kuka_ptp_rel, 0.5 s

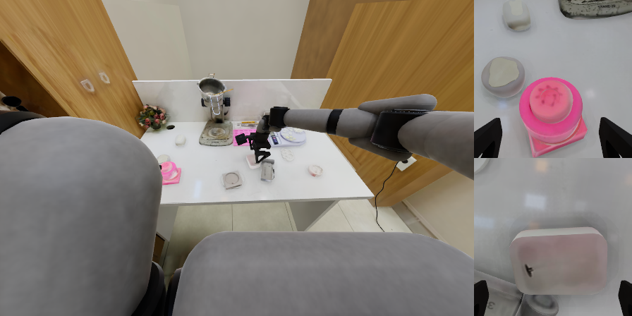R joints -65 20 -71 -76 2 29 -64, 549 -25 62, -3 16 -99, 98 21 0, 89. L joints -44 108 -82 -122 70 -23 -1, 400 372 144, 85 -17 -50, -20 -98 0, 66. Torso joints 560. Base. Camera 67 61 534, 70 0 -72, 0 -100 0

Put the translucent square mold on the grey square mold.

R: PTP_REL {A1 1.41, A2 -0.91, A3 0.00, A4 1.58, A5 -0.88, A6 -0.79, A7 0.51}
R: GRIP(90.0)
L: GRIP(68.1)
